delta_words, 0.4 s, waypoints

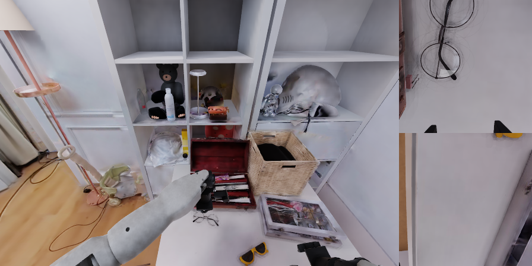R 362 651 175, 2 94 34, -14 -33 93, 80. L 17 657 383, 0 100 6, 5 6 -100, 33. Base. Head 0 33. Camera 828, 0 55 83, 100 0 0

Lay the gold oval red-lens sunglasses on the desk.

R right 0 tipaway 0 close 1 L open 1 B520499500
